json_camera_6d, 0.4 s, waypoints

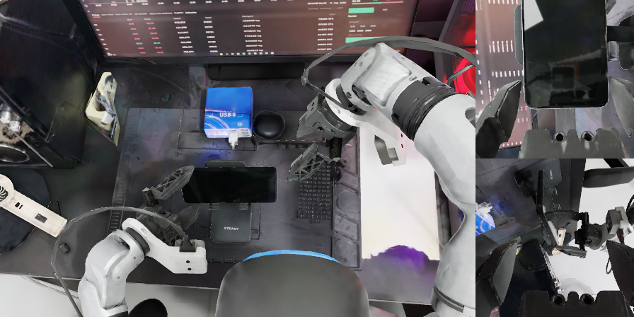R 84 -8 685, -48 54 69, -21 69 -69, 83. L -72 50 785, 62 -58 53, 7 71 70, 83. Camera 856, -11 -38 -92
{"right": {"position": [0.084, -0.008, 0.685], "rotation": [0.853, 0.476, 0.216, -0.212, 0.694, -0.688], "gripper": 0.083}, "left": {"position": [-0.072, 0.050, 0.785], "rotation": [0.784, 0.396, -0.478, 0.070, 0.708, 0.702], "gripper": 0.083}}

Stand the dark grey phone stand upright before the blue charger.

{"right": {"position": [0.084, -0.008, 0.685], "rotation": [0.853, 0.476, 0.216, -0.213, 0.693, -0.689], "gripper": 0.084}, "left": {"position": [-0.079, 0.061, 0.774], "rotation": [0.784, 0.401, -0.474, 0.068, 0.704, 0.707], "gripper": 0.084}}
